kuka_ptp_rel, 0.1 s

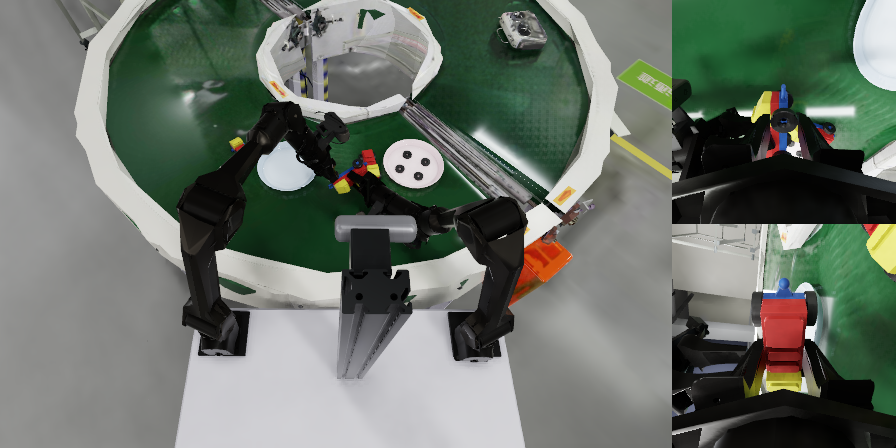R joints 28 112 -40 -24 -56 -89, 382 -6 106, 66 72 -21, 0 -28 -96, 31. L joints -25 113 -98 -22 69 41, 376 48 136, 9 -41 -91, 85 50 -14, 27. Camera -191 30 936, 47 0 -88, 3 -100 1

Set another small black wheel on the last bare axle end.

R: PTP_REL {A1 0.33, A2 -0.05, A3 0.11, A4 0.70, A5 0.09, A6 -0.24}
R: GRIP(15.1)
L: PTP_REL {A1 0.03, A2 0.01, A3 0.16, A4 -0.04, A5 -0.23, A6 0.10}
L: GRIP(16.3)
